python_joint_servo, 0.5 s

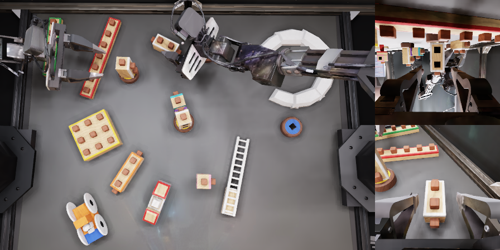R joints -32 33 15 -19 -19 14, 311 42 40, 42 77 -48, 88 -47 1, 55. L joints 77 17 51 -93 69 157, 244 206 78, -5 -96 -27, 100 -5 1, 50. Camera 3 0 712, 14 0 -99, 0 -100 0
right.servo_j([-0.563, 0.572, 0.262, -0.323, -0.333, 0.239])
right.gripper.move(0.055)
left.servo_j([1.348, 0.290, 0.892, -1.624, 1.212, 2.740])
left.gripper.move(0.050)

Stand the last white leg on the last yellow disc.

right.servo_j([-0.560, 0.618, 0.226, -0.334, -0.324, 0.252])
right.gripper.move(0.056)
